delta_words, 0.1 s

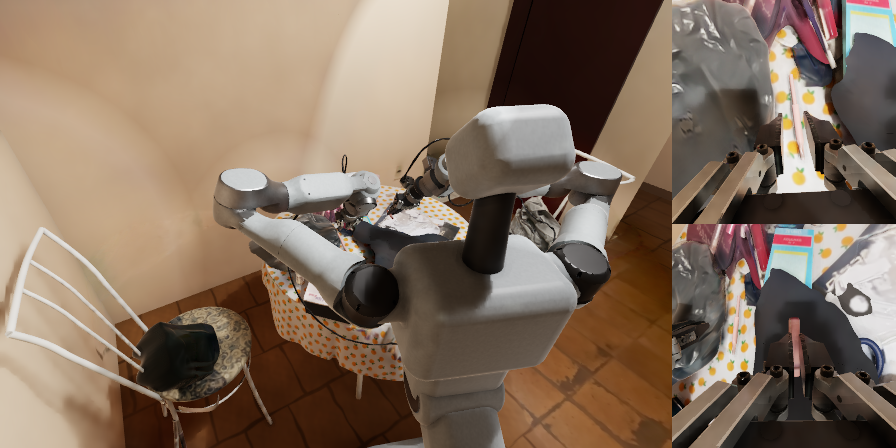R 185 690 1011, -46 81 37, 88 35 32, 9. L 22 735 986, -17 86 49, 97 6 22, 17. Camera 821, 0 59 81, 100 1 0

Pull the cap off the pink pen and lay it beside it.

R right 1 away 1 tipaway 0 close 9 L up 12 near 1 tipaway 2 cw 1 tipright 1 open 1
